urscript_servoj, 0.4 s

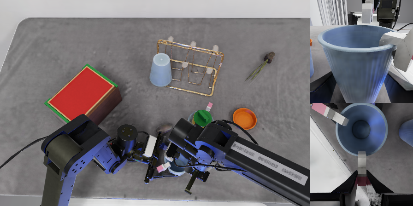R joints 55 84 71 -75 2 -5, 155 -108 143, 0 0 -100, 87 -50 0, 12. L joints -39 123 34 69 64 19, 186 -51 47, -25 -96 -14, -97 25 1, 69. Camera 1 -6 864, 44 3 -90, 2 -100 -3
servoj([0.9549, 1.4642, 1.2381, -1.3071, 0.0317, -0.0941]) # right
rq_move(224) # right
servoj([-0.6849, 2.1506, 0.6006, 1.2060, 1.1173, 0.3390]) # left
rq_move(68) # left

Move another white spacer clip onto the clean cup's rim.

servoj([0.9559, 1.4649, 1.1845, -1.2521, 0.0329, -0.0923]) # right
rq_move(255) # right
rq_move(180) # left
